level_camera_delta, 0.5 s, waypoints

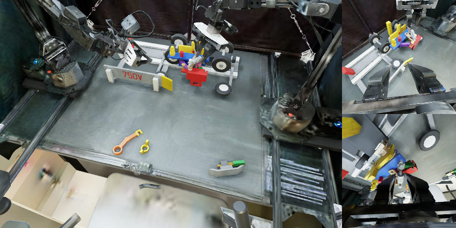R 109 555 683, -23 97 -11, 57 4 -82, 22. L -96 526 657, 71 57 42, 51 0 -86, 45. Camera 708, -1 81 59, 100 1 0

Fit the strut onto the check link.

R500490500499498500511 L500500501499499500499
